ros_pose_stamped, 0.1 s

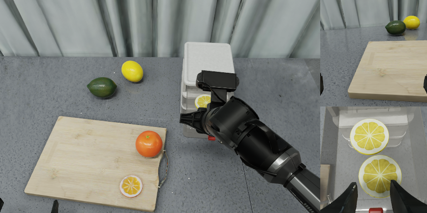R 365 -103 146, 58 -3 -81, -6 -100 -1, 31. L 181 289 77, 99 5 -13, 4 -100 -8, 106. Camera 2 4 653, 62 2 -78, 3 -100 0
right_pose: {position: {x: 0.3645, y: -0.1035, z: 0.1463}, orientation: {x: 0.951, y: -0.029, z: 0.307, w: 0.006}}
right_gripper: {position: 0.0314}
left_pose: {position: {x: 0.1814, y: 0.2895, z: 0.0773}, orientation: {x: -0.752, y: 0.012, z: -0.658, w: 0.041}}
left_gripper: {position: 0.1064}

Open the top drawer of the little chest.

right_pose: {position: {x: 0.3624, y: -0.1036, z: 0.1473}, orientation: {x: 0.951, y: -0.030, z: 0.306, w: 0.002}}
right_gripper: {position: 0.0325}
